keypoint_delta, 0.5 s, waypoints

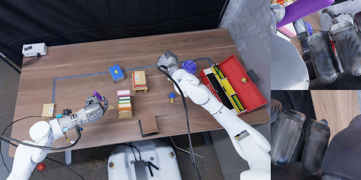R 188 858 576, 46 74 50, 48 27 -84, 75, tips -63 -122 240, -60 -212 241, -25 -147 137, -3 -149 134, 15 -155 126. L -170 808 346, 3 30 95, 94 -34 8, 14, tips -66 156 224, -70 181 226, -35 153 129, -16 156 127, 5 164 120. Camera 1038, 0 90 44, 100 0 0

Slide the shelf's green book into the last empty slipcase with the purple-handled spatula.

R575476514570492470461530452t500500500i500500500 L500500500487505499512495501t500500500i500499500
